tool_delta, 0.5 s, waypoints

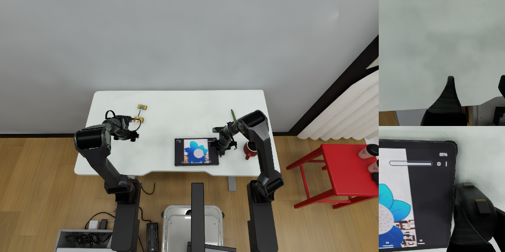R 185 1158 459, 2 100 3, 100 -2 2, 31. L -325 1041 471, -1 99 16, 99 2 -10, 60. Camera 1196, 0 89 46, 100 0 0

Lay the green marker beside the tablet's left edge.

R502498502501501500525 L500501500500499500500
